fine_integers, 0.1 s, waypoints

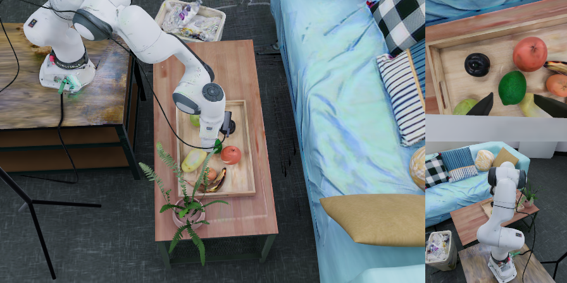R 531 -295 73, -2 1 -100, -14 -99 -1, 80. Camera 529 -1137 1685, 1 46 -89, 100 -1 0
53114,-29534,7256,-31213,2143,354,7958

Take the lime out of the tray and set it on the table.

53624,-29961,4420,-31326,2290,84,7980
